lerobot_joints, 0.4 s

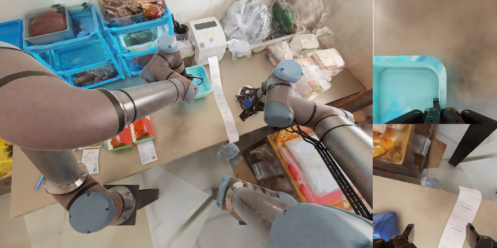R joints 72 -97 131 -124 -90 -49, 391 -293 111, 0 0 -100, -53 85 0, 77. L joints 55 -63 103 -138 -98 -51, 575 18 61, 5 -20 -98, -27 94 -21, 4. Camera 81 16 777, 37 -1 -93, 0 -100 2
{"right_j1.pos": 72.0, "right_j2.pos": -97.3, "right_j3.pos": 131.5, "right_j4.pos": -123.5, "right_j5.pos": -90.4, "right_j6.pos": -49.4, "right_grip.pos": 88, "left_j1.pos": 54.7, "left_j2.pos": -63.2, "left_j3.pos": 102.6, "left_j4.pos": -138.2, "left_j5.pos": -97.8, "left_j6.pos": -50.9, "left_grip.pos": 4}

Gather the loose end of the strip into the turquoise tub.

{"right_j1.pos": 73.7, "right_j2.pos": -105.1, "right_j3.pos": 149.1, "right_j4.pos": -133.4, "right_j5.pos": -90.2, "right_j6.pos": -31.7, "right_grip.pos": 88, "left_j1.pos": 54.7, "left_j2.pos": -63.2, "left_j3.pos": 102.6, "left_j4.pos": -138.3, "left_j5.pos": -97.8, "left_j6.pos": -50.9, "left_grip.pos": 0}
